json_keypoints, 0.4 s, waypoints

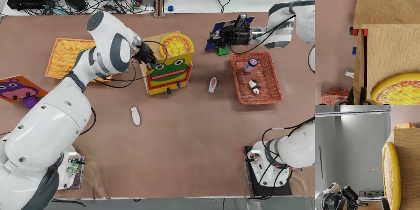R 520 -235 301, -2 100 0, 0 0 -100, 44. L 377 27 321, 14 -49 -86, 97 26 2, 5. Camera -98 23 1034, 35 0 -94, -1 -100 -1
{"right": {"points": [523.2, -354.5, 300.3, 520.3, -234.6, 332.7, 520.4, -234.5, 268.3]}, "left": {"points": [359.2, 85.7, 424.3, 388.8, 30.3, 321.2, 364.3, 23.8, 320.8]}}

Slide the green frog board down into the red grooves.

{"right": {"points": [523.3, -354.4, 300.2, 520.4, -234.5, 332.6, 520.6, -234.4, 268.0]}, "left": {"points": [362.2, 83.8, 418.5, 387.7, 26.6, 315.7, 368.2, 21.6, 315.6]}}
